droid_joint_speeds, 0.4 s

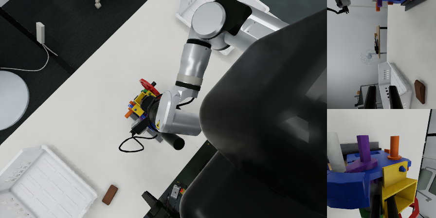R joints -94 -26 98 -112 -36 86 -57, 311 6 194, 52 1 -86, 86 1 52, 11. L joints 12 52 -73 -100 -106 87 44, 100 263 183, 98 0 -17, -17 0 -98, 20. Camera 170 86 932, 13 -14 -98, -75 -66 0

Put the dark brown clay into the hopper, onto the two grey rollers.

[-0.08, -0.03, -0.10, -0.26, -0.11, 0.22, 0.08, 0.88, 0.00, 0.00, 0.00, 0.00, 0.00, 0.00, 0.00, 0.78]
